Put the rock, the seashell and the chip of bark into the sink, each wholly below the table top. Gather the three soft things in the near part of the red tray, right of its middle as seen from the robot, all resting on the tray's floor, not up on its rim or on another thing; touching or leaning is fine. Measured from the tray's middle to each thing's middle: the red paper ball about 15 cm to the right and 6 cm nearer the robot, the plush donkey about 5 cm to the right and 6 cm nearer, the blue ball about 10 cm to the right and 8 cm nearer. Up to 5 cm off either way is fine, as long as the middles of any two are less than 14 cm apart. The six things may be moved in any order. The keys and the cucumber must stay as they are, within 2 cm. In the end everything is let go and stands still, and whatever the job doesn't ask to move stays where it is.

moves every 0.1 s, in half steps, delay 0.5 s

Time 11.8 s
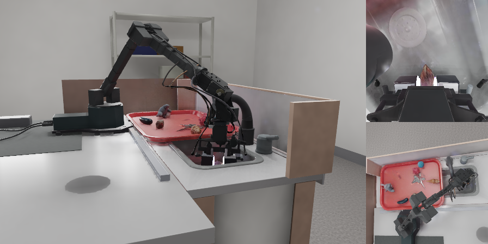C512 R525560414498600497401498511020

R507514499
R507508499499498498514
R507500499499498498512
R509500498497498497509
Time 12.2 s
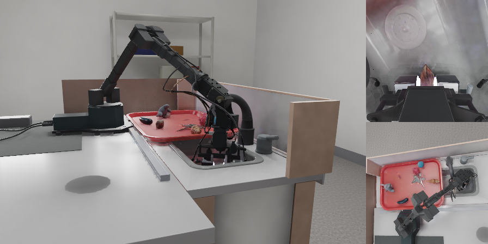C512 R525563414498600497401498511020

R509500498
R506500498
R506500500
R506500500
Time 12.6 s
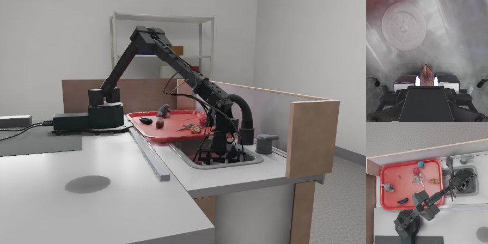C512 R525565414498600497401498511026

R509498498
R507500499
R508500501
R508500501
R507500499
R507500499
R508500501
R507500499
R507498499
R506500498
R506502500
R506500500
R506500500
R507458505
R505418506
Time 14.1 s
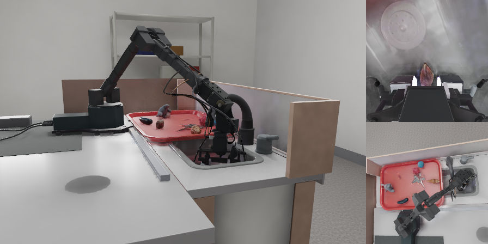C512 R525565414498600497401498510030

R502398509
R499396511
R464418516
R436432521
R426450525502500499521
R431464518502502499521
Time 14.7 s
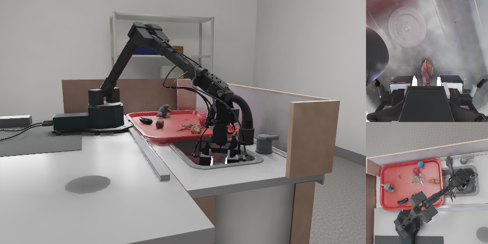C512 R525557414498600496401498510030

R434470518500500500511
R462480512
R463484519499498496500
R450484531500494497500
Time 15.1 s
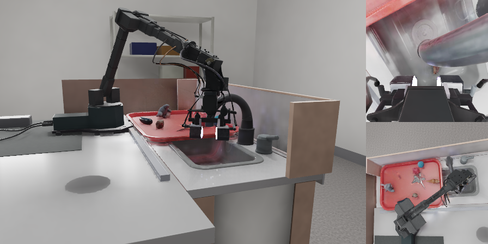C512 R517541418498600496400499508035

R438482538502494499500
R452486548500494497500
R461494558503492497500
R469496565503490497500
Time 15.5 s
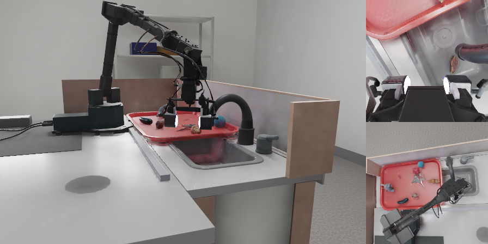C512 R506536422498600496400498508050

R478500572503490497500
R484502573503490497500
R487502576503490497500
R493502549500494497500
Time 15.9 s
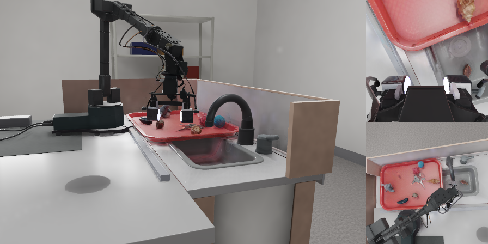C512 R494533431497600497400497503050

R494502548500494497500
R492504563503492497500
R488506572503490497500
R494504551502494496500
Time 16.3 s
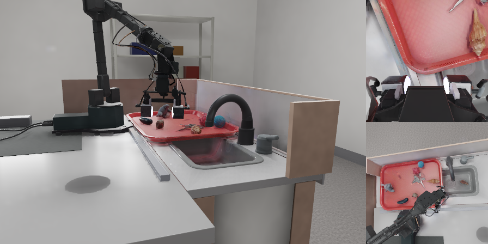C512 R490533443497600499400497495050

R495502539
R495502539502498499500
R496502538502494499500
R496502532
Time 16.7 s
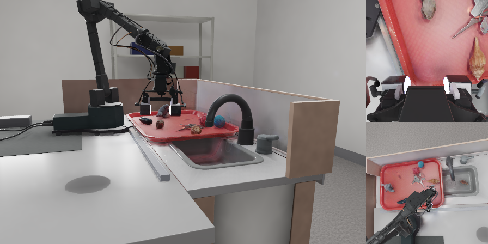C512 R488534454497600500401497490050

R497502527
R497502524502498499500
R497502521
R499502520
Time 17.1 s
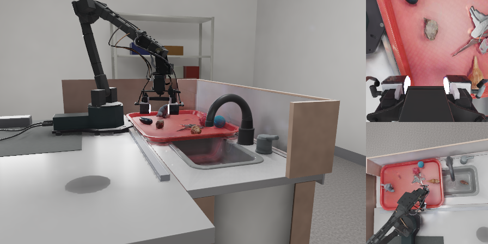C512 R487535462498600499401498486050

R497502518503500497500
R496500520
R498500515
R501500507
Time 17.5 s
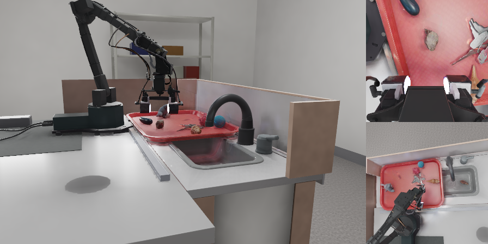C512 R486535466498600499401498484050

R500502506
R500502506
hold
R501500504
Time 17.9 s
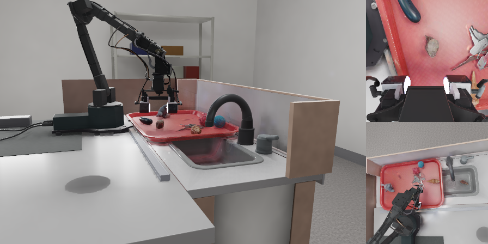C512 R485535469498600500401498484050

hold
R500500506
R501500504
hold
R501500504
R501500504
R501502504
hold
R499510533
R498518558
R497532564
R498544555
R495548531
R495546512
R495536504
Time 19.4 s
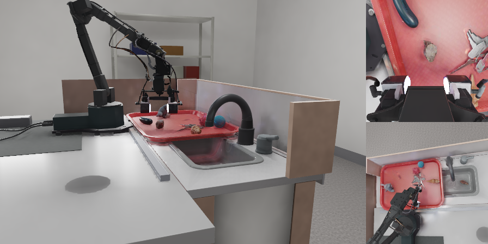C512 R485536473499600500401499485050

R494528502
R497514503501502502460
R497506503501502502460
R497504503501502502464
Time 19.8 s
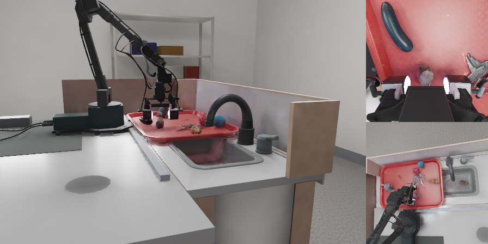C512 R486544481501600500401501483050

R497504503501502502475
R496504501501502502475
R498502504501502502475
R501470502
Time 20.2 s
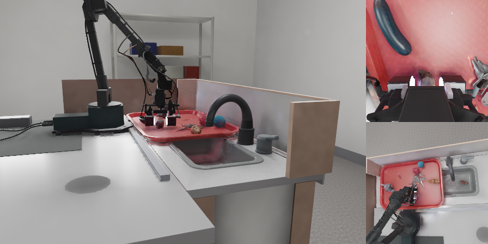C512 R486548481500600500401500483031

R503436497
R514422480
R524422460502502493490
R517454471502504493490
R508484493
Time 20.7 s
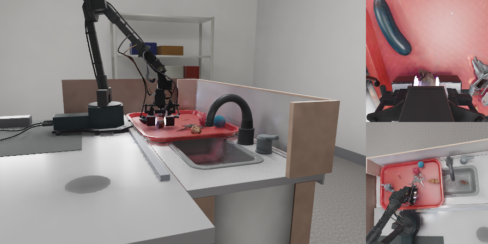C512 R485547481498600500401498483026

R501498502
R501498502
R501496502
R501496502
